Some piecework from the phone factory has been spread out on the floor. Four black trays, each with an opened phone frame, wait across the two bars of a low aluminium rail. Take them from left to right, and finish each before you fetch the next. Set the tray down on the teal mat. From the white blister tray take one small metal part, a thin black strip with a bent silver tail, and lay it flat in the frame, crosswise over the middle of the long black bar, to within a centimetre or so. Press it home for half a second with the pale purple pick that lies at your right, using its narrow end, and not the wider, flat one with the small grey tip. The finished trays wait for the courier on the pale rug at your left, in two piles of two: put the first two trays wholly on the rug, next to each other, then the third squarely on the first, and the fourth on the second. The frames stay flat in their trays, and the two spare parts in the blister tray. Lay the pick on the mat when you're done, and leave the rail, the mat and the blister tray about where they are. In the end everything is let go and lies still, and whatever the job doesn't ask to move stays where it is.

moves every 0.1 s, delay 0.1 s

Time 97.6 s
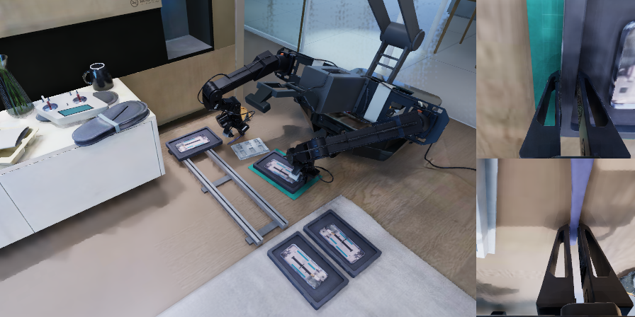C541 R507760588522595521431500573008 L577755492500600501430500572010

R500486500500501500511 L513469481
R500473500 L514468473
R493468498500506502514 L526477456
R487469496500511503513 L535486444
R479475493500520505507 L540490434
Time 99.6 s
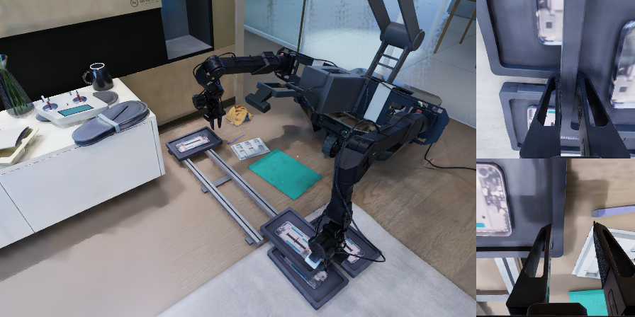C541 R473737574502600501583498556033 L575742382501600501439500579010

R497499498 L489498483
R498499498 L493498493
R498499499 L498499502
R497499499 L498498501
L498498501
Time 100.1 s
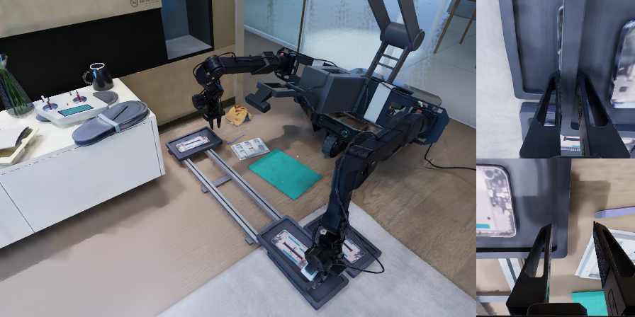C541 R472737574501600501583498556033 L572742375501600501439500580010

L497498501
L498498501
L498498501
L498498500
hold
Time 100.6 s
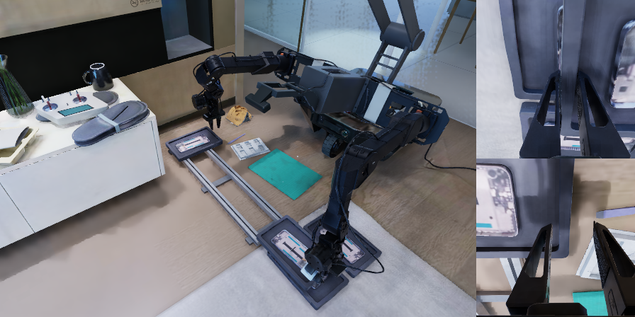C541 R472737574501600501583499556033 L571742375501600501440500580010

hold
hold
L507501492
L513502483
L521505473
L524507470
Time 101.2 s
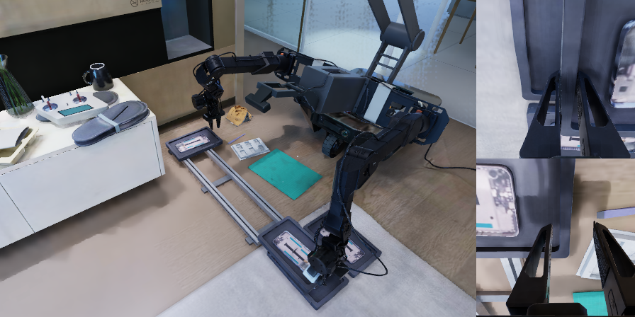C541 R471737574501600501582499557033 L573741371500600501440499580010

L518513479499500499491
L510518489
L503518497
L501515499
L499509500
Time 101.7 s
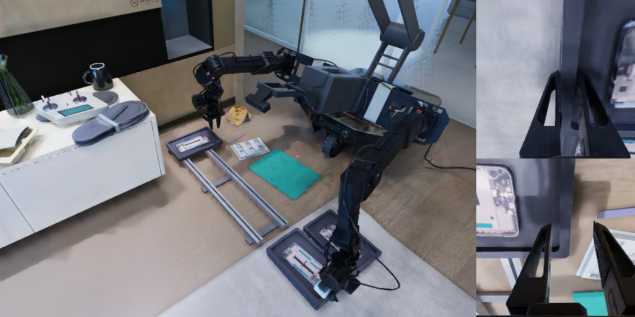C541 R471736574501600501582499557033 L580748364501600500440500580010

L499504501
L499502501
hold
hold
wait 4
R499509499 L501500500500500500525
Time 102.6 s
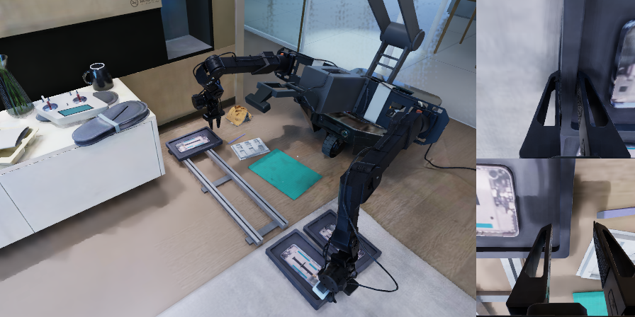C541 R471736574501600501582499557033 L579749363501600500441500580010

R498517498500499500500 L501499500500500500525
R499524498 L501487500500500500518
R501527497499498499500 L501475501
R502523498 L500467499
R502517499 L502466497
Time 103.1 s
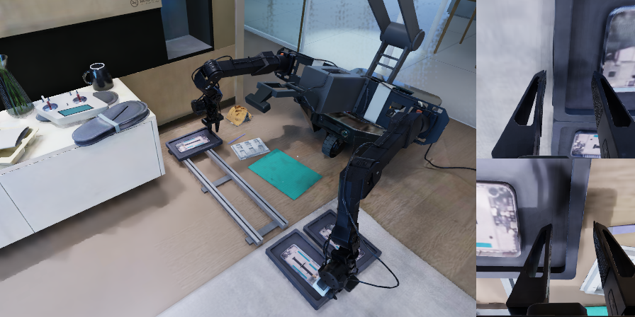C541 R469744574499600501582500558033 L578744364500600501440499580033

R502509499 L503480499
R502504499 L504493500
R502502499 L504500501
R502502499 L505501501
R502502499500500499467 L504501501
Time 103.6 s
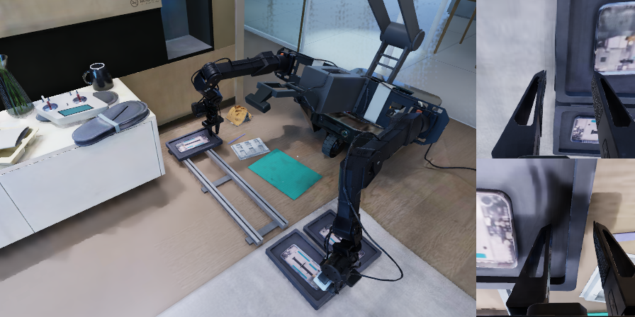C541 R469747574500600501581500558033 L578736364499600500441500581033

R502502499500500499467 L504501500
R502502499500500499481 L503501500
R502502499500500499490 L502501500
R501501499500500500490
R501501498499499500490
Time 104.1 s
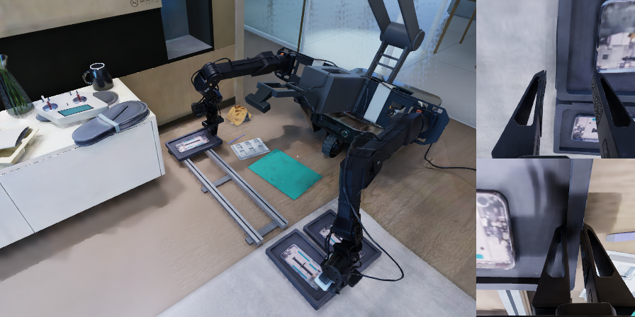C541 R470747574500600501581499558011 L578736364500600500441500580033

R501502499
R501501499
R501501499
hold
R501501499
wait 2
R501501499
R502491499
R503481498
R511481494500492500490
R516486490501486501490
R531493483501478500490
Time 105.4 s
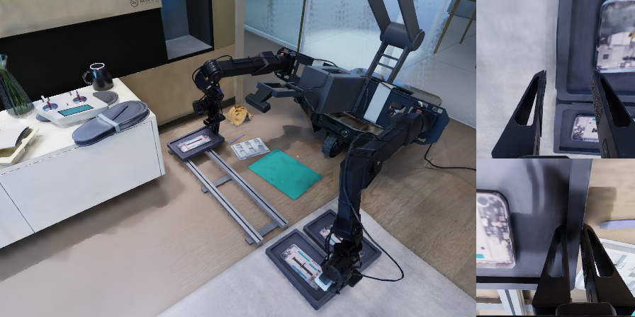C541 R473743572500600501577499564011 L579737364500600500441500580033

R542497476499471499490
R549498472498469499490
R551498472499468499490
R553498470499467498490
R553499470499467498490
